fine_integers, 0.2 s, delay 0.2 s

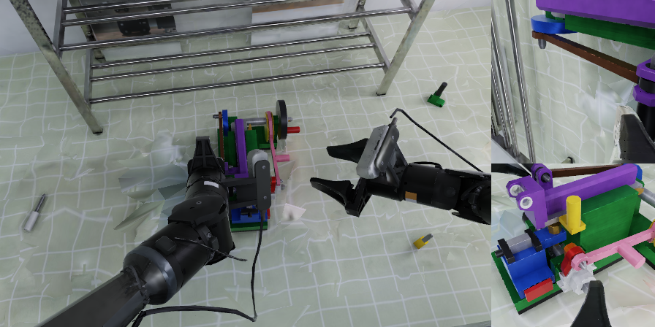R 367 -117 120, 54 72 -42, 81 -59 2, 60. L 388 81 121, 71 -1 -71, -70 4 -71, 20. Camera 92 59 676, 47 -7 -88, -14 -99 0
36689,-11745,11960,-20596,-10604,-13269,5975,38789,8120,12089,-17138,17998,-7247,2039

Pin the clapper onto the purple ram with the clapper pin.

38954,-13089,12974,-21231,-10134,-13993,5978,38137,8108,12781,-17190,17916,-7105,1924
